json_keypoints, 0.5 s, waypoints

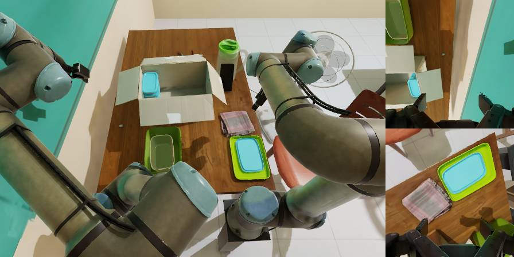R 420 -340 223, -10 36 -93, -86 44 26, 88. L 375 330 436, 48 3 -88, -3 100 1, 88. Camera -191 -40 950, 56 -3 -83, -5 -100 0
{"right": {"points": [432.4, -382.3, 334.9, 466.4, -363.2, 209.3, 373.9, -315.9, 237.6]}, "left": {"points": [317.7, 327.1, 541.2, 373.7, 383.9, 436.7, 377.0, 276.4, 435.4]}}

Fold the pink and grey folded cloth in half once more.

{"right": {"points": [444.8, -457.7, 200.6, 478.7, -371.0, 107.6, 373.1, -374.7, 128.1]}}
